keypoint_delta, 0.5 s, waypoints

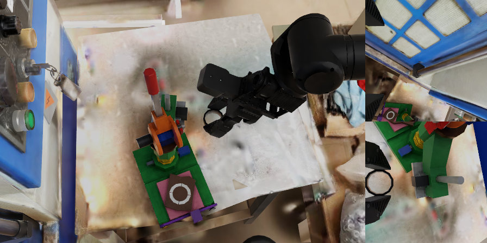R 68 950 384, -40 91 11, 21 -3 98, 45. L -209 511 -73, -32 84 44, 81 0 59, 108. Camera 1039, 0 93 37, 100 0 0

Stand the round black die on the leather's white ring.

R458510384505497530483501442 L500500500504500503496500497
